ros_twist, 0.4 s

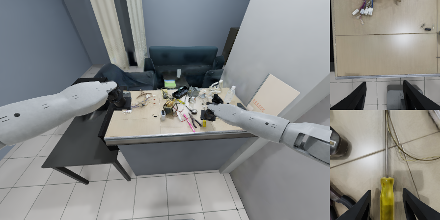R 730 -285 40, 43 -13 -89, -29 -96 -1, 42. L 667 277 229, 39 0 -92, -1 -100 0, 49. Base. Head -3 45. Camera 162 56 704, 71 -3 -70, -4 -100 0

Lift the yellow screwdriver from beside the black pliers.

right_twist: {linear: {x: -0.001, y: 0.002, z: -0.027}, angular: {x: 0.00, y: 0.00, z: 0.00}}
right_gripper: {position: 0.041}
left_twist: {linear: {x: 0.000, y: 0.000, z: 0.000}, angular: {x: 0.00, y: 0.00, z: 0.00}}
left_gripper: {position: 0.050}
cmd_vel: {linear: {x: 0.000, y: 0.000}, angular: {z: 0.000}}
head: {pan: 0.00, tilt: 0.00}
